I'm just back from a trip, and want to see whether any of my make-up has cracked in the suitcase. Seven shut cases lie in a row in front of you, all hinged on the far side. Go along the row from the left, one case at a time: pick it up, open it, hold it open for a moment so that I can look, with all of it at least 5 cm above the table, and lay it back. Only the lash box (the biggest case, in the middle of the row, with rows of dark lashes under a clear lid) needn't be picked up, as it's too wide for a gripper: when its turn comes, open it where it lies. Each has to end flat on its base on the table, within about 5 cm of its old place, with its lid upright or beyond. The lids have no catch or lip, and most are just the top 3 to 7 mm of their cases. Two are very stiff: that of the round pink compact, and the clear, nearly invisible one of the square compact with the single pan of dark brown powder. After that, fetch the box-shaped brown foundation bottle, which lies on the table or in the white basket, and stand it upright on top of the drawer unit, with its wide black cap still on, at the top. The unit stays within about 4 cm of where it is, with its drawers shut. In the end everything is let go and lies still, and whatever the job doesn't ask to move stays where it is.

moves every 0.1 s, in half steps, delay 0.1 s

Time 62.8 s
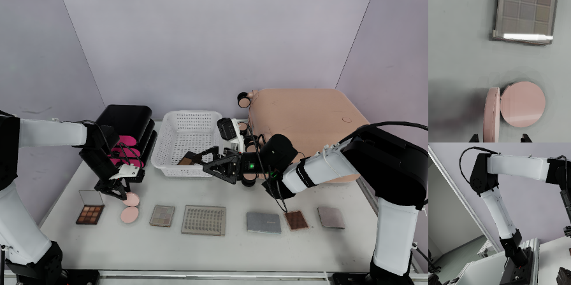C542 R489598340405476480470554579091 L427655358535592484498484401028

L496512480490502499500
L501498486494502499529
L501492490496500498529
L501478494498500498518
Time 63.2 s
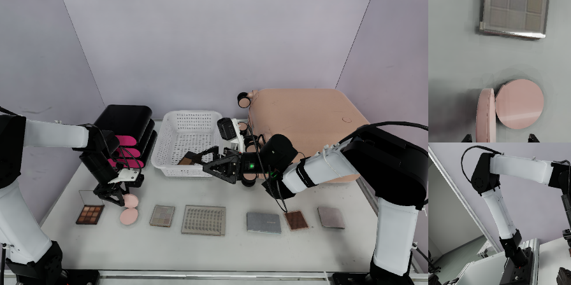C542 R489598340405476481471554579091 L426658355535591479496479402047

L502468498
R498494500516504502500 L506446501
R494490499531508507500 L511424509
R492484499543512510500 L539416512514502499507
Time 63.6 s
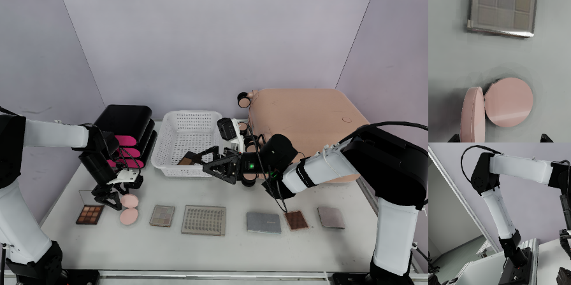C542 R489598340405476481471553580091 L425657353534591476496476403056

R492478497549514511500 L565418506522506500507
R491474495541510512500 L564436496520506502505
R491466493541508512500 L574462493520504502513
R491460489542508514500 L570484497522500500512
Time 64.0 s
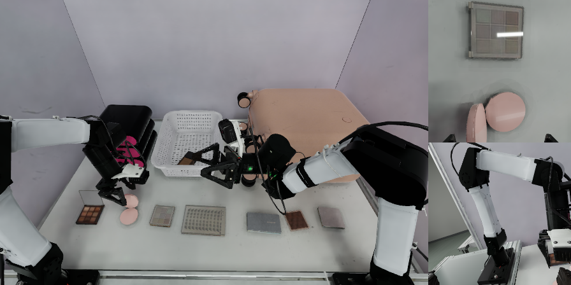C542 R489600341404479483476536590091 L433648352533592479489482402065

R489456489542506514500 L570498501524500500508
R491454487542506516500 L567506503526498497512
R490452485542504516500 L556508513524494496512
R492454483538504514500 L544506520524492496508
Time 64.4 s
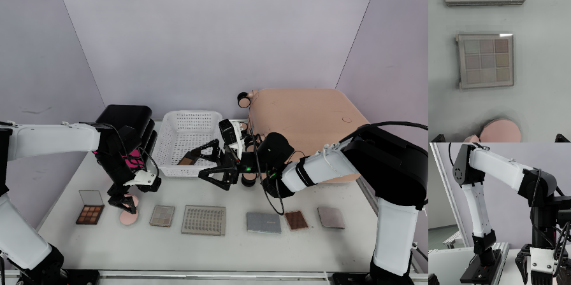C542 R488599341404479483479521595091 L442650348531593482485486402082

R492456483533504513500 L538502522521492494500
R492456483527502511500 L534496523521494494500
R494454482519500510500 L530494521520494494505
R496452484515498511500 L528492519518494494505
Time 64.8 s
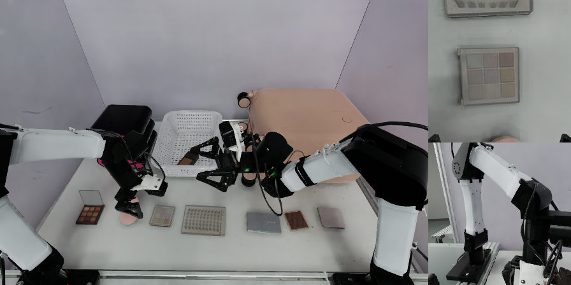C542 R487599341404479483481509598091 L446653348532594486485490402087

R498454484511498511500 L528492517518494494500
R498452482509496511500 L530492517517494492500
R498452482509496509500 L530492515517494492500
R500456484509496509500 L526488518515494492500
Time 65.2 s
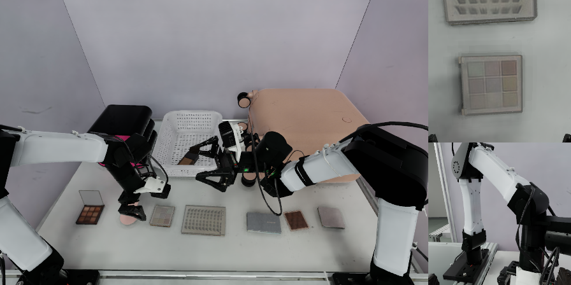C542 R486599341404479484482507598091 L448655347532594488485493401091

R503466488507498507500 L522484520516494494500
R503484494 L518480522514494495500
L516480521514494495500
R498508500 L514480519512496495500
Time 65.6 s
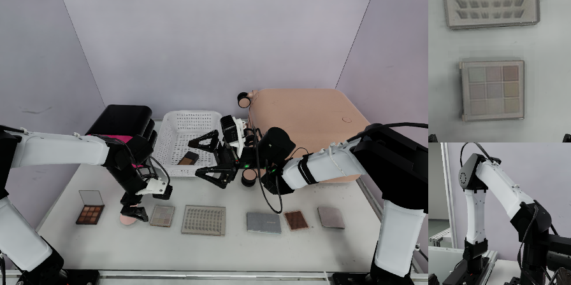C542 R486592339405475481480502598091 L450656347533594490486494401091

R498508500 L514480519512496495500
R498508500 L514482517512496495500
R498506500 L511486513510498495500
R500506500 L507490509506498497500
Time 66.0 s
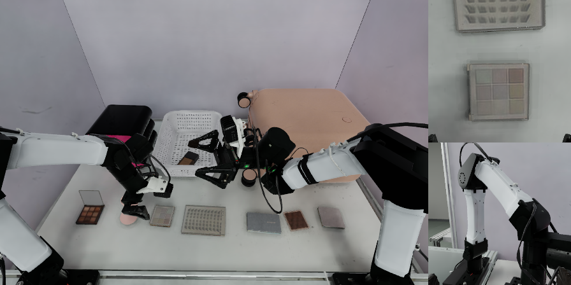C542 R486592339405475481480502598091 L451654349534594494487498401091

R500506500 L503498506
R500506500
R500506500
R500506500
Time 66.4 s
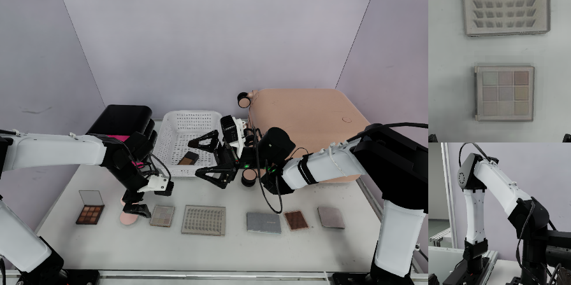C542 R486592339405475481480502598091 L451653350535594496488500401091

R500506500
R498508500 L500518496
R498508500 L499536494
R498508500 L499554490
R498508500 L496568484
R498508500 L496568484
R500506500 L497560490
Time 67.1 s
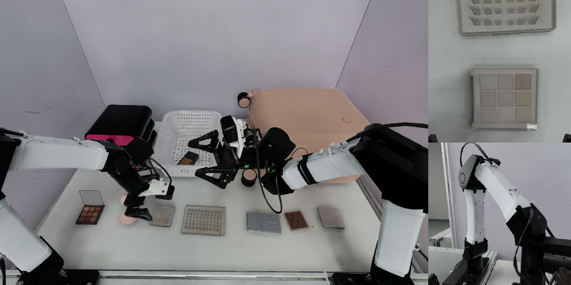C542 R486592339405475481480502598091 L452657349536593497488501401091

L497548494
L497542494
L497538492
L495536490
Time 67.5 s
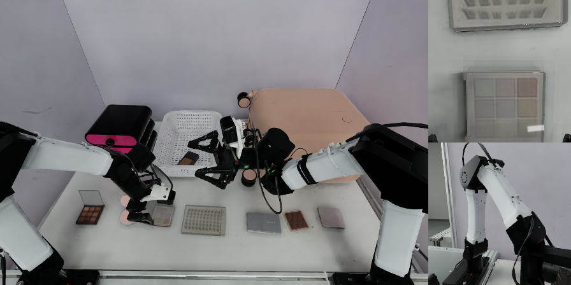C542 R486593339405475481480502598091 L452664349536593497488502401091

L495536488
L493536489494500503500
L493536487494500505500
L491530487494500505500
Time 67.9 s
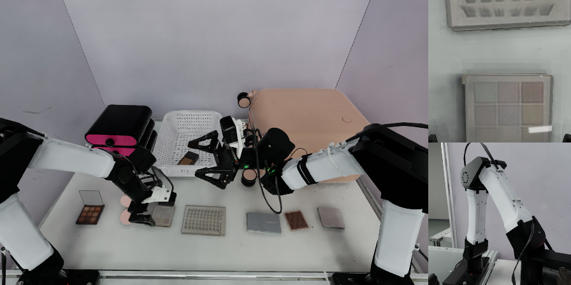C542 R486593339405475481480502598091 L452666349536593498488502401091

L491526487494500505500
L490522485494500503500
L490520485494500503500
L490520483492500505500
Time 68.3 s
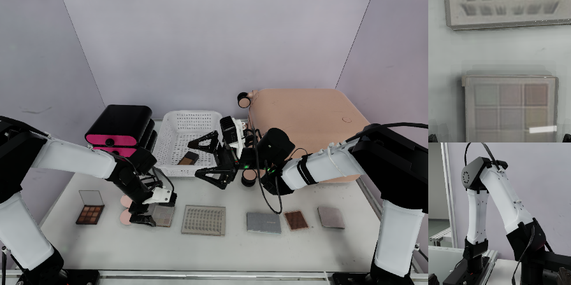C542 R486593339405475481480502598091 L453667350537593498488503401091

L490520485492500505500
L491516487494500505500
L493512489
L497504492
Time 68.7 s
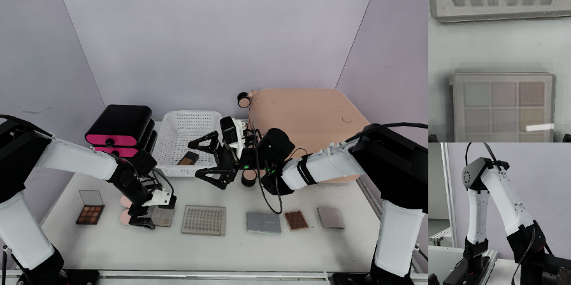C542 R486593339405476481480502598091 L452669348535594496488501401091

L500500498
hold
L500500498500500500466
L500500498500500500466
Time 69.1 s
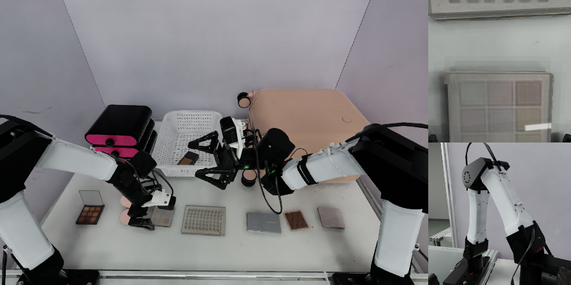C542 R486593339405476481480502598091 L451670348535594496488500401085

L498500498500500500478
L498500498498500500490
L498500498498500500490
L498500498500500500490
hold
L498498498
L498482500
L500468500
L502438502501496494490
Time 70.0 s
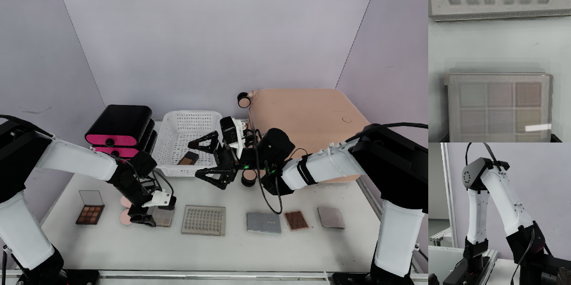C542 R486593339405476481480502598091 L451670348535594496488500401068

L509408505505490489490
L520374516512482475490
L528356521517476464490
L534356521516472456490
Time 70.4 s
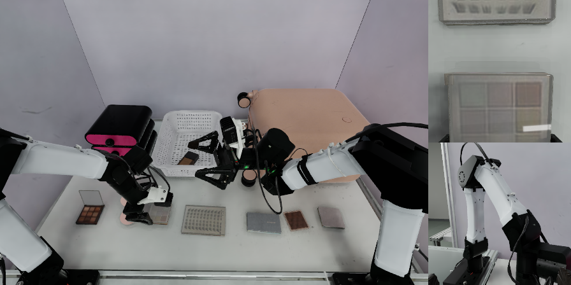C542 R486593339405476481480502598091 L451661346538593499492502400068

L540364516513472450490
L537380512509472447490
L535390509507472445490
L533398507508474443490
